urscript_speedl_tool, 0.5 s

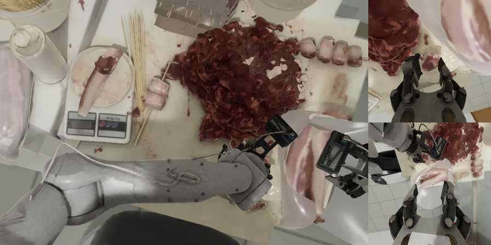R 295 968 84, -44 87 23, 46 0 89, 61. L 174 1178 112, 28 93 25, 68 -1 -73, 41. Camera 1222, 0 99 17, 100 0 0

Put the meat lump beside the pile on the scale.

speedl(in_tool([0.000, 0.000, 0.000, 0.00, 0.00, 0.00]), a=5) # right
rq_move(124) # right
speedl(in_tool([-0.108, -0.178, -0.109, 0.02, 0.00, -0.04]), a=5) # left
rq_move(177) # left
